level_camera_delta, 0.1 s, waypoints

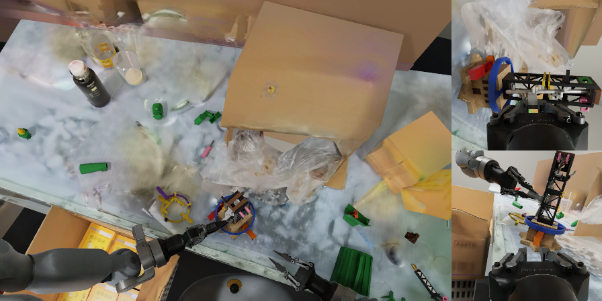R 143 1099 67, -81 19 56, 52 -23 82, 23. L -10 1021 153, 89 18 43, 14 -98 13, 16. Camera 1158, 0 94 34, 100 0 0

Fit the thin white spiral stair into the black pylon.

R500500500499502500501 L502497501500500500484
